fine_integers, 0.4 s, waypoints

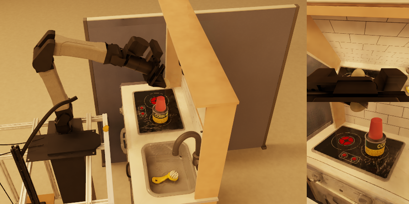R 420 34 208, 85 9 -52, 10 -99 0, 42. Camera 229 -1079 1074, 11 75 -65, 99 -14 0
41996,3442,20756,-26910,-1403,-15176,4215

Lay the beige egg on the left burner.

40860,6127,15256,-27140,-556,-15479,1196
